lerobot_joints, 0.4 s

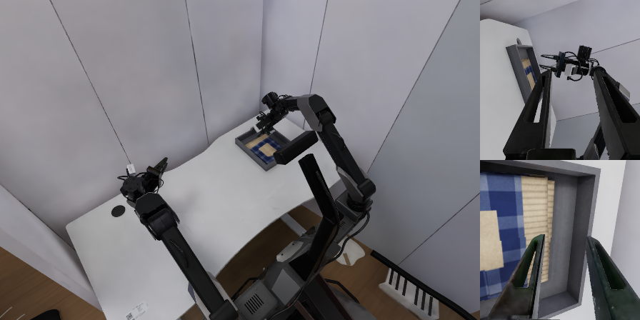R joints -2 138 -113 29 22 -93, 547 -288 101, 46 36 -81, 87 1 50, 34. L joints 2 137 -77 -73 -63 -79, 537 197 236, 48 -88 4, -27 -10 96, 34. Camera -181 390 1019, 52 -41 -75, -63 -78 -2
{"right_j1.pos": -2.3, "right_j2.pos": 137.8, "right_j3.pos": -112.8, "right_j4.pos": 28.9, "right_j5.pos": 21.6, "right_j6.pos": -93.1, "right_grip.pos": 37, "left_j1.pos": 1.7, "left_j2.pos": 136.5, "left_j3.pos": -76.7, "left_j4.pos": -72.9, "left_j5.pos": -63.4, "left_j6.pos": -78.9, "left_grip.pos": 37}

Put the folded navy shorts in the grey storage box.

{"right_j1.pos": -3.3, "right_j2.pos": 128.6, "right_j3.pos": -117.6, "right_j4.pos": 42.8, "right_j5.pos": 22.0, "right_j6.pos": -93.7, "right_grip.pos": 38, "left_j1.pos": 1.7, "left_j2.pos": 136.5, "left_j3.pos": -76.7, "left_j4.pos": -72.9, "left_j5.pos": -63.4, "left_j6.pos": -78.9, "left_grip.pos": 37}
